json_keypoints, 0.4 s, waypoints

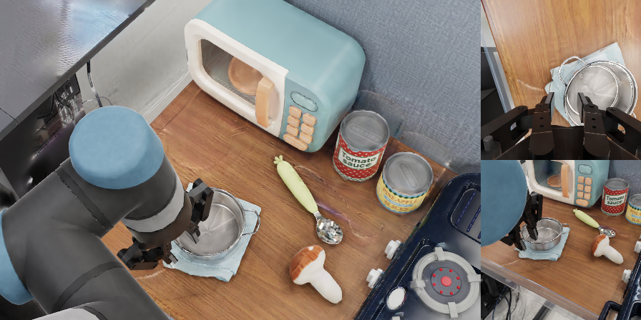R 253 81 48, 15 -4 -99, 97 -17 16, 30. Camera 19 -185 847, 41 30 -86, 59 -81 0
{"arm": {"points": [235.1, 86.1, 166.2, 229.0, 85.6, 43.8, 277.5, 77.0, 51.6]}}

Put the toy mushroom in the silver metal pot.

{"arm": {"points": [236.4, 85.9, 207.1, 229.4, 85.9, 84.7, 278.0, 77.4, 92.1]}}
